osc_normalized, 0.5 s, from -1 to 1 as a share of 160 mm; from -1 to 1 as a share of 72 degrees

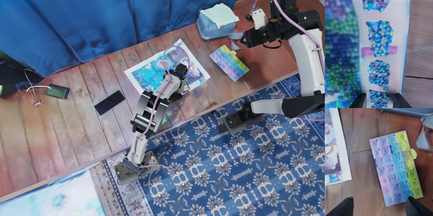R 283 -351 297, 48 0 -88, 0 -100 0, 42. L 254 2 16, -1 1 -100, -99 -14 0, 21. Camera -13 179 931, 24 -11 -96, -40 -92 1

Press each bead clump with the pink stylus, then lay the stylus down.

[0.235, 0.539, -0.532, 0.006, -0.056, 0.123, 0.38, -0.002, 0.035, 0.265, -0.005, 0.004, 0.014, 0.52]
